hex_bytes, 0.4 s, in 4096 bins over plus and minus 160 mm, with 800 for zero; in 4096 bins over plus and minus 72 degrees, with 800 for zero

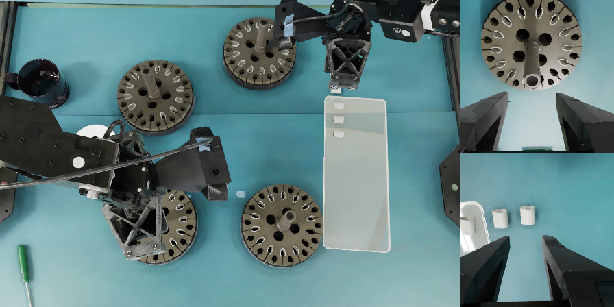R 201 732 380, 8 100 6, 10 -6 99, 25. L -110 624 104, 5 100 -1, 25 -2 -97, 37. Camera 797, 1 96 28, 100 -1 0

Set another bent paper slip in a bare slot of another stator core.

80180D86682D7A97F79A77FA7FE84380F7ED802679
